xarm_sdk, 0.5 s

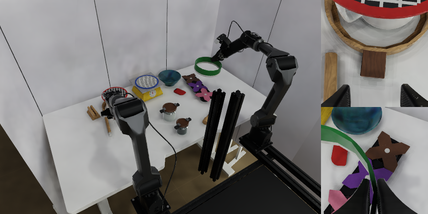R 398 -335 232, 64 29 -71, 41 -91 0, 6. L 439 242 64, 51 -16 -84, -26 -97 3, 45. Camera -393 497 848, 64 -40 -66, -53 -85 0
right.set_servo_cartesian([397.8, -335.4, 232.3, -179.6, -44.9, 23.9])
right.set_gripper_position(48)
left.set_servo_cartesian([438.9, 241.6, 63.7, 178.2, -32.4, -13.9])
left.set_gripper_position(383)

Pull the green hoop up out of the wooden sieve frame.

right.set_servo_cartesian([397.8, -335.4, 232.6, -179.8, -45.0, 24.0])
right.set_gripper_position(0)
left.set_servo_cartesian([425.5, 238.9, 94.2, 162.3, -43.6, 13.4])
left.set_gripper_position(426)
